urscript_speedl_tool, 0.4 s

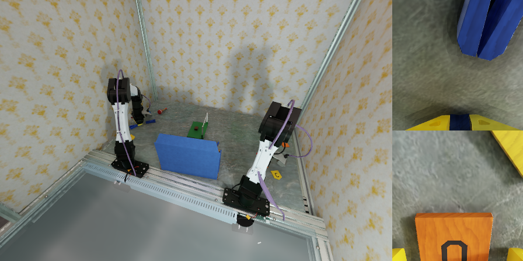R 376 697 568, -1 100 -1, -56 -2 -83, 63. L -421 697 921, -11 99 -8, 59 0 -81, 10. Camera 710, 0 64 77, 100 0 0

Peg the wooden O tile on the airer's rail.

speedl(in_tool([0.000, -0.005, -0.001, 0.02, -0.01, 0.00]), a=5) # right
rq_move(121) # right
speedl(in_tool([0.000, 0.000, 0.000, 0.00, 0.00, 0.00]), a=5) # left
rq_move(239) # left
